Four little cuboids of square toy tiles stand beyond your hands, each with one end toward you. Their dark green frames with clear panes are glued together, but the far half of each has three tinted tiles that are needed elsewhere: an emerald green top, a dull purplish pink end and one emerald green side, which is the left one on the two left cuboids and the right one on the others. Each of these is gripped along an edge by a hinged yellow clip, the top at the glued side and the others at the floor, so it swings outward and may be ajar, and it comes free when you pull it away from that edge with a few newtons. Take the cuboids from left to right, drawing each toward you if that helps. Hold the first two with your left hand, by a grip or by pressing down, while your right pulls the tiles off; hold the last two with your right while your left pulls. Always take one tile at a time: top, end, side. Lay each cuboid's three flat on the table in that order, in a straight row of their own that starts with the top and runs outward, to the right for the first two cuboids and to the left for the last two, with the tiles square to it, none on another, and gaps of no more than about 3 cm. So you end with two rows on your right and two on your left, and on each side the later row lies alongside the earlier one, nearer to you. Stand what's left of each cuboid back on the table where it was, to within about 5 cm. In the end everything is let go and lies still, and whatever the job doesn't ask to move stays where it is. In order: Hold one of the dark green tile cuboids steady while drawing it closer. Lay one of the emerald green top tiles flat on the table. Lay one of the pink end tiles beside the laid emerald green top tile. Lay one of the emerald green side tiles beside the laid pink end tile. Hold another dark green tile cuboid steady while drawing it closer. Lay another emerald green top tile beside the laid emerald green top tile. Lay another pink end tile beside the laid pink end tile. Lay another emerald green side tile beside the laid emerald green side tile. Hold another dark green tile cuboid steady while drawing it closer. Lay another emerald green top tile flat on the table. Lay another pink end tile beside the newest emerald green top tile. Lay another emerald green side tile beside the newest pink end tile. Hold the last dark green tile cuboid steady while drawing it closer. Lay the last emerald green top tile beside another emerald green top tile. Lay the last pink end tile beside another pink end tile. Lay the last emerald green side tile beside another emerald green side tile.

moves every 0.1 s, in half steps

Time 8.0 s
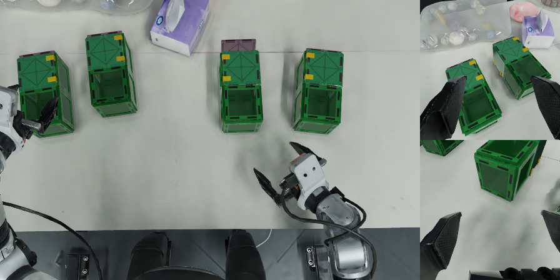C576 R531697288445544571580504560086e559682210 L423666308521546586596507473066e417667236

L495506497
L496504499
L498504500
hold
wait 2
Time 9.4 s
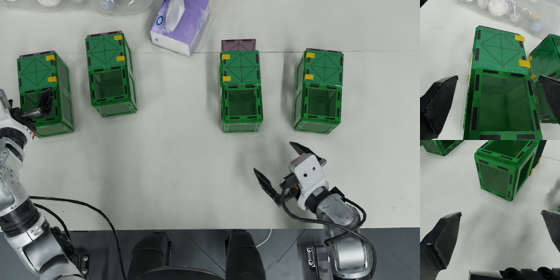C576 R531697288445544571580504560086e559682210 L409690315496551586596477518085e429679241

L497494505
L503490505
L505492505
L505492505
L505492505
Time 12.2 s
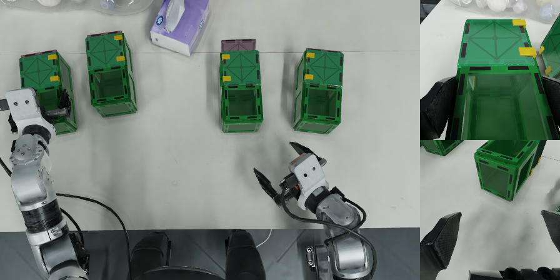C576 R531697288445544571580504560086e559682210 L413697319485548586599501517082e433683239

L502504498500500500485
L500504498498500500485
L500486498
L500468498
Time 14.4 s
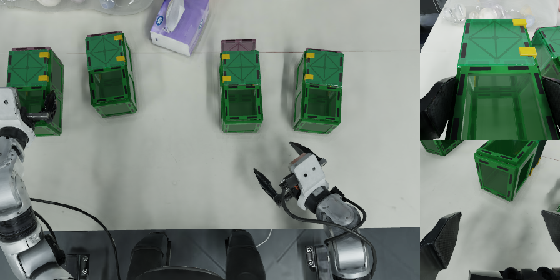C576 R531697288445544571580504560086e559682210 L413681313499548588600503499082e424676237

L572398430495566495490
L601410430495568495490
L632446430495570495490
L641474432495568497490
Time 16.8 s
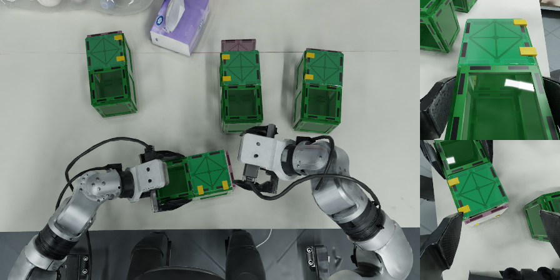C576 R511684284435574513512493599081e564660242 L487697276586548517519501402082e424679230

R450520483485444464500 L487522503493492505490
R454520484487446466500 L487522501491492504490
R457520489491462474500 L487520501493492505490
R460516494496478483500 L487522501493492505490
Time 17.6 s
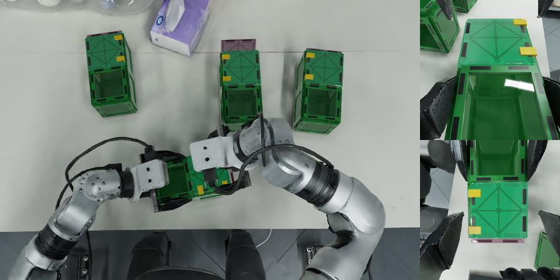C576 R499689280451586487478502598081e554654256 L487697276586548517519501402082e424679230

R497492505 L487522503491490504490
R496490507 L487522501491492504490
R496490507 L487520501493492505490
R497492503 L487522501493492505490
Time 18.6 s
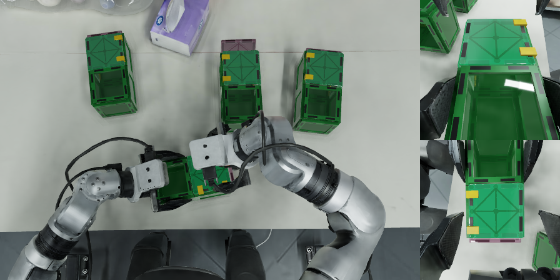C576 R499688281451586488479501598081e554653256 L487697276586548517519501402082e424679230

R497514497502502500500 L487522501491492504490
R495528495 L489522502491492504490
R497534495 L489522502491492504490
R500530498 L487522501491492504490
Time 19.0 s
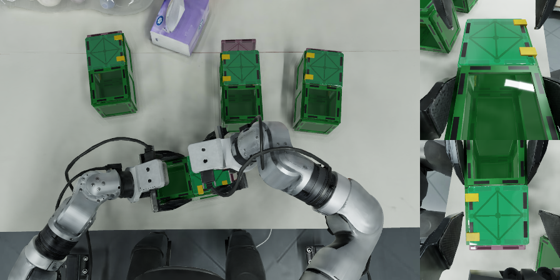C576 R498691281449585489479500598081e554656255 L487697276586548517519501402082e424679230

R502528498 L487522501491492504490
R504528501 L489522502491492504490
R504520501 L489522502491492504490
R504514501 L487522501491492504490
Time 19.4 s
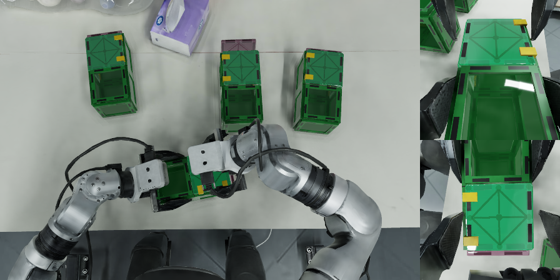C576 R497694280449585489479500598081e554657255 L487697276586548517519501402082e424679230

R504510501500502498480 L487522501491492504490
R504508499500502498480 L489522502491492504490
R504508501500502498489 L489522502491492504490
R504508501501502496491 L487522501491492504490
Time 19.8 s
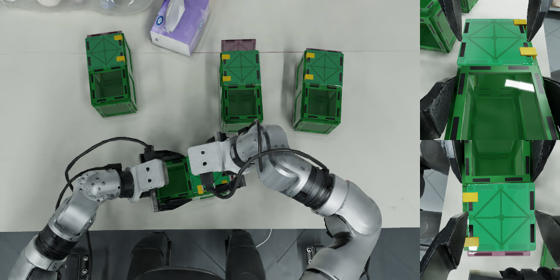C576 R497694280449585490479500598070e554658255 L487697276586548517519501402081e424679230

R504508501498502498491 L489520502493492505490
R504506501498502498491 L489520502493492505490
R502502509506502499490 L489520502493492505490
R501498515512502501490 L489520502493494505490
R498498528510502500490 L489520502493494505490
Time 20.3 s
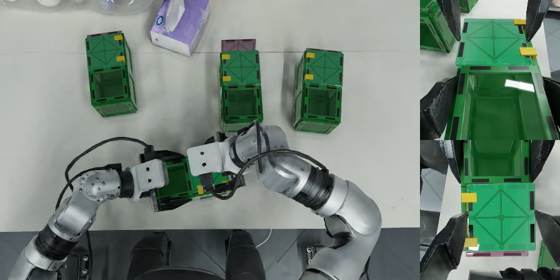C576 R497694281449586491478497598070e553658255 L487697276586548517519501402081e424680230

R497498540506502499490 L489520502493492505490
R497498544 L489520502493492505490
R494496536 L489520502493492505490
R496496526 L489520502493494505490
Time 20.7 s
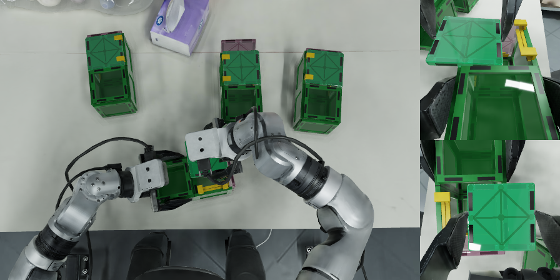C576 R496694288449586494480495598070e551657257 L487697276586548517519501402081e424680230

R498480518 L489520502493494505490
R497460514 L489520502493492505490
R496466509 L490520500493492505490
R497482503 L489520502493492505490
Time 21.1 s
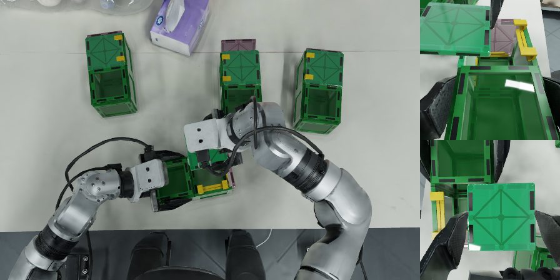C576 R496690291450587495480494598070e549654259 L487697276586548517519501402081e424680230

R498492500 L489520502493494505490
R498492500 L489520502493494505490
R498490500 L489520502493494505490
R496490499 L490520500493494505490
R498492500 L490520500493494505490
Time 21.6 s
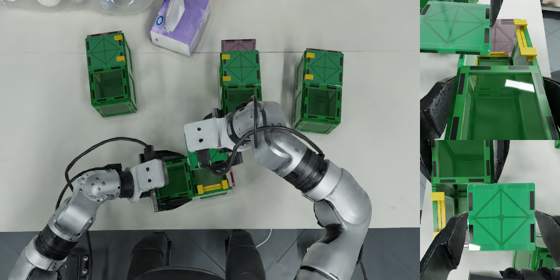C576 R496690291450586495480494598070e549654259 L487697276586548518520501402081e424680230

R498496500 L490520500493494505490
L489520502493494505490
L489520502493494505490
L489520502493494505490
R529496500500504500490 L489520502493492505490
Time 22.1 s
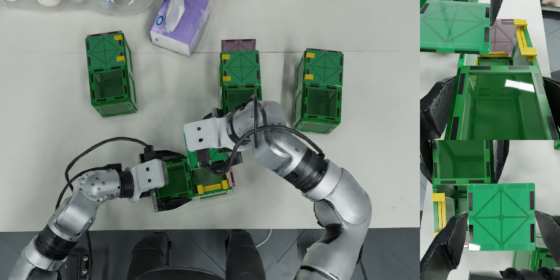C576 R497689291450586495480494598070e550654258 L487697276586547517519501402081e424680230

R558492498498508502490 L489520502493492505490
R597496496494512501490 L489520502493494505490
R616502494491512502490 L490520500493494505490
R612538494491514502490 L489520502493494505490
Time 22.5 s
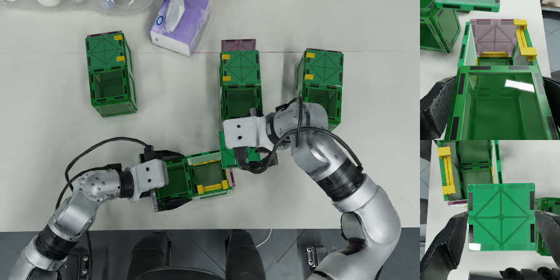C576 R512689291450587496488498599070e558653252 L487697276586547517519501402081e424680230

R594570492493514503490 L489520502493494505490
R561590491493512503490e524524466 L490520500493492505490
R540594496496512501490e511526480 L490520500493492505490
R522584494496508501490 L489520502493492505490
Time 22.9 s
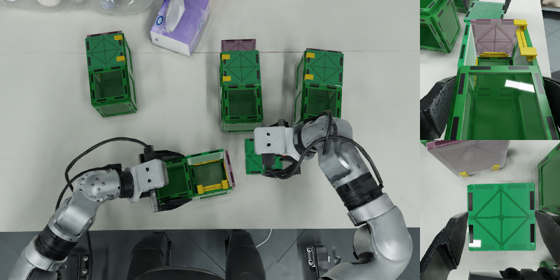C576 R526704289448586497497502600070e563657246 L486697276586547518520501402081e424680230

R516574491496506499490 L489520502493494505490
R511548494 L490520500493494505490
R509534496 L490520500493494505490
R507526495 L489520502491494504490
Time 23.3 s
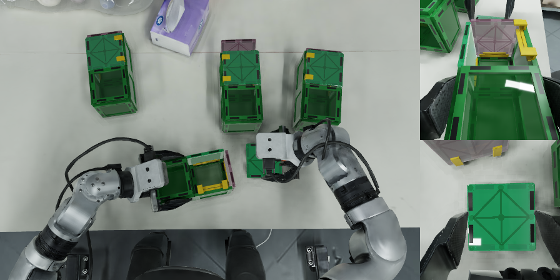C576 R527711289448585498499502600070e563660245 L486697276586547518520501402081e424680230

R505526495 L489520502491494504490
R506520493 L490520500493494505490
R506514493 L490520500493494505490
R506512493498500498514 L490520500493494505490
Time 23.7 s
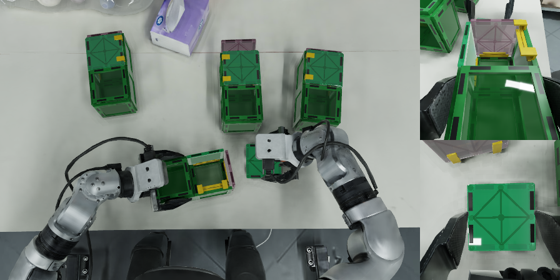C576 R527712289448585498499502600072e563661245 L486697276586547518520501402081e424680230

R506512493498500498512 L490520500493494505490
R506510493498500498508 L490520500492494507490
R503508495 L490520500492494507490
R503504497 L490520500493494505490
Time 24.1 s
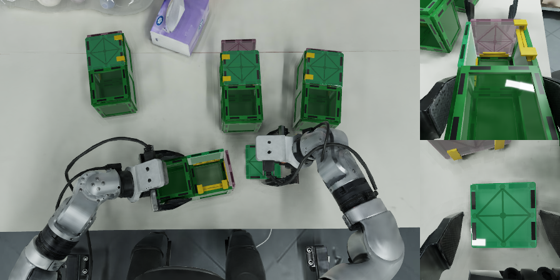C576 R527713288448585497499502600081e563661245 L486697277586548518520501402081e424680230

L490520500493494505490
R500494498 L490520500493494505490
R500488500 L490520500493494505490
R500474500 L490520500493494505490
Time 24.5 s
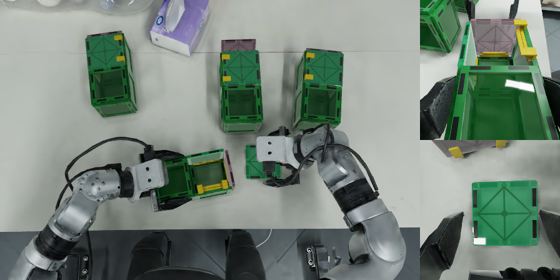C576 R528713288449586497499503600081e563661244 L486697277586548518520501402081e424680230

R500462502 L490520500493494505490
R497468503 L490520500493494505490
R493480503 L490520500493494505490
R493490503 L490520500493494505490
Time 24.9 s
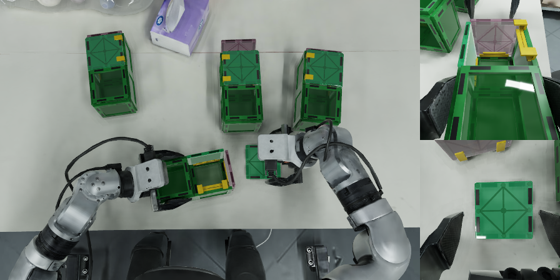C576 R528710287450587497499503600081e564659244 L486697277586548518520501402081e424680230

R493492503 L490520500493494505490
R497492505 L490520500493494505490
R497492505 L490520500493494505490
R497494503 L490520500493494505490
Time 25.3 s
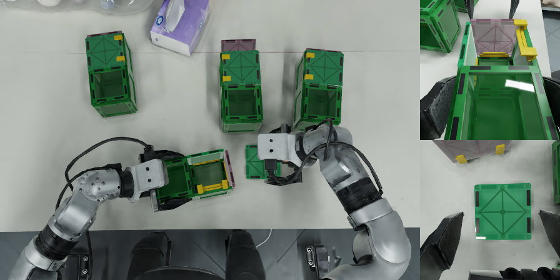C576 R528709288449586497499502600081e564659244 L486697277586548518520501402081e424680230

R498496502 L490520500493494505490
L490520500493494505490
L490520500493494505490
L490520500493494505490
R498492498507484495500 L490520500493494505490
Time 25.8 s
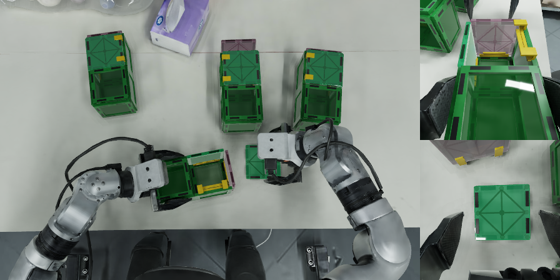C576 R528708288449586497498502600081e564658244 L486697277586548518520501402081e424680230

R497484495515470489500 L490520500493494505490
R496474491525450479460 L490520500493494505490
R497472485530440474460 L490520500493494505490
R493470484533434470469 L490520500493494505490
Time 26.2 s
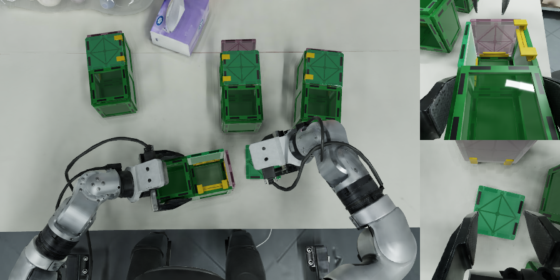C576 R526702287458591498470489595044e564655245 L486697277586548518520501402081e424680230

R491472484533432470488 L490520500493494505490
R486472487533430470500 L490520500493494505490
R488472487535430471500 L490520500493494505490
R484474490535430471500 L490520500493494505490
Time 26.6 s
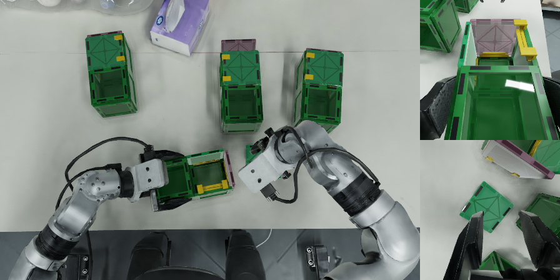C576 R522695286473596504432479570037e564650247 L486697277586548518520501402081e424680230

R479478491535432471500 L490520500493494505490
R473484494535432469500e486472517 L490520500493494505490
R469490493535432469500e483472521 L490520500493494505490
R467500491533432470500 L490520500493494505490
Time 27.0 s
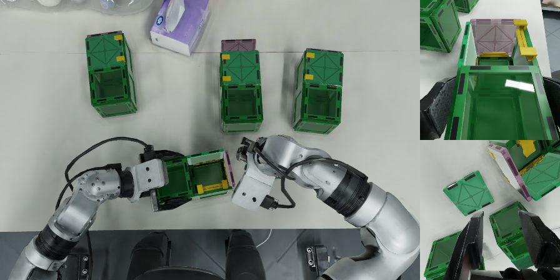C576 R516690285485597517407481531037e562646250 L486697277586548518520501402081e424680230

R466508488531432470500 L490520500493494505490
R465506492531436472500 L490520500493494505490
R468506495533440472500 L490520500493494505490
R476506497525452477500 L490520500493494505490
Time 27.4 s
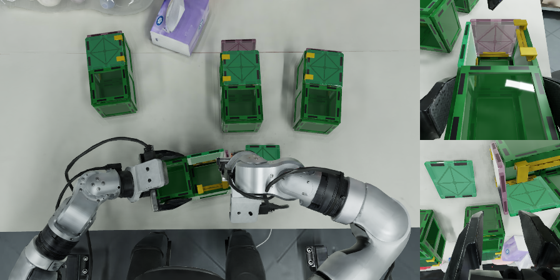C576 R509690282490595531401493491037e558645253 L486697277586548518520501402081e424680230

R482506498520460482500e485486513 L490520500493494505490
R492506500513478488500e490486508 L490520500493494505490
R500508500506490493500 L490520500491494504490
R504510499 L490520500493494505490
